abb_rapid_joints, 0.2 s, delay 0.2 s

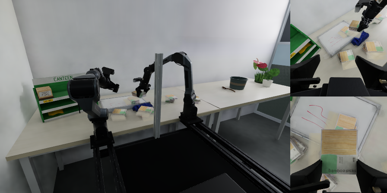R joints 36 103 -67 -2 39 9, 330 -71 112, 28 15 -95, 44 -90 -1, 70. L joints -12 41 -28 -23 37 40, 202 203 232, 68 -35 -64, -59 -78 -20, 100. Camera -714 328 519, 86 -36 -36, -38 -93 1
T_ROB_R: MoveAbsJ [35.7,102.6,-66.6,-2.4,39.3,9.3], vmax, fine, tool0;
T_ROB_R: g_MoveTo 69.6;
T_ROB_L: MoveAbsJ [-12.3,40.5,-28.4,-23.3,36.8,40.1], vmax, fine, tool0;
T_ROB_L: g_MoveTo 99.8;

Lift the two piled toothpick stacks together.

T_ROB_R: MoveAbsJ [27.6,90.6,-54.1,24.8,39.8,-52.6], vmax, fine, tool0;
T_ROB_R: g_MoveTo 58.5;
T_ROB_L: MoveAbsJ [-16.5,71.4,-49.2,-37.7,52.6,70.6], vmax, fine, tool0;
